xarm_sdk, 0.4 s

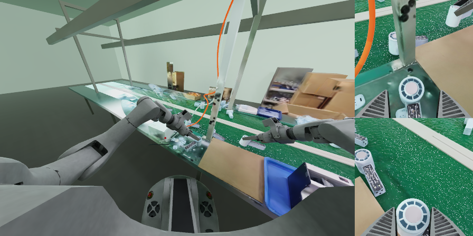R 290 -471 91, 68 18 -71, 25 -97 -1, 51. L 289 -95 115, 30 -64 -70, -90 -43 0, 75. Base. Camera -238 24 557, 87 0 -50, 0 -100 1
right.set_servo_cartesian([290.1, -470.5, 91.3, -179.4, -44.5, 13.9])
right.set_gripper_position(360)
left.set_servo_cartesian([288.8, -95.1, 115.1, 180.0, -45.2, -64.7])
left.set_gripper_position(528)
base.move(0.0, 0.0, 0.0)

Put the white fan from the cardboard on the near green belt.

right.set_servo_cartesian([301.5, -516.9, 89.8, -179.5, -44.5, 8.9])
right.set_gripper_position(71)
left.set_servo_cartesian([288.8, -95.1, 115.1, 179.8, -45.2, -64.6])
left.set_gripper_position(527)
base.move(-0.1, 0.1, 0.0)
